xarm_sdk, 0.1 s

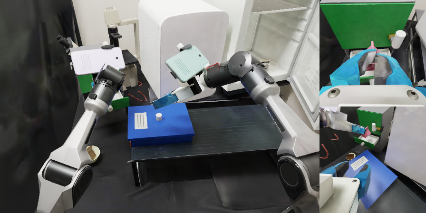R 386 -47 299, 56 58 -59, 72 -70 -1, 52. L 557 161 267, 84 16 -51, 20 -98 3, 4. Camera -219 32 744, 79 -9 -61, -12 -99 -1
right.set_servo_cartesian([385.8, -47.0, 299.5, -178.8, -53.6, 44.8])
right.set_gripper_position(327)
left.set_servo_cartesian([556.5, 160.8, 267.1, 177.2, -59.1, 13.7])
left.set_gripper_position(23)

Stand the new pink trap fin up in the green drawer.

right.set_servo_cartesian([385.9, -47.1, 299.6, -179.0, -53.7, 44.8])
right.set_gripper_position(330)
left.set_servo_cartesian([558.1, 164.9, 263.2, 178.9, -59.2, 12.9])
left.set_gripper_position(13)
